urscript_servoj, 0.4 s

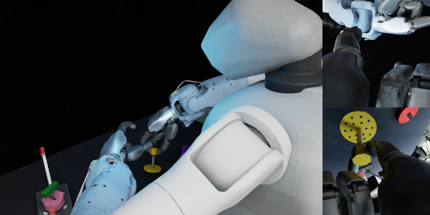R joints 79 -33 -5 94 -93 13 -9, 405 47 103, -21 34 -92, -91 -42 4, 22, tips -52 -78 196, -48 -106 197, -27 -76 98, -7 -80 92, 11 -87 83. L joints 30 -80 36 121 -67 -19 13, 365 128 232, 9 -91 -40, 100 8 4, 75, tips -59 54 199, -59 142 200, -22 76 100, -3 78 94, 16 85 83. Camera -194 547 797, 63 -56 -55, -66 -75 0
servoj([1.3833, -0.5822, -0.0905, 1.6394, -1.6248, 0.2273, -0.1520]) # right
rq_move(197) # right
set_thumb([-0.052, -0.078, 0.196]) # right
set_index([-0.048, -0.106, 0.197]) # right
set_middle([-0.027, -0.076, 0.098]) # right
set_ring([-0.007, -0.080, 0.092]) # right
set_little([0.011, -0.087, 0.083]) # right
servoj([0.5200, -1.4042, 0.6224, 2.1177, -1.1677, -0.3354, 0.2265]) # left
rq_move(59) # left
set_thumb([-0.059, 0.054, 0.199]) # left
set_index([-0.059, 0.142, 0.200]) # left
set_middle([-0.022, 0.076, 0.100]) # left
set_ring([-0.003, 0.078, 0.094]) # left
set_little([0.016, 0.085, 0.083]) # left

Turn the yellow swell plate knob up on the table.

servoj([1.4730, -0.4451, -0.1887, 1.5634, -1.8793, 0.3590, -0.2408]) # right
rq_move(238) # right
rq_move(52) # left
set_thumb([-0.059, 0.055, 0.199]) # left
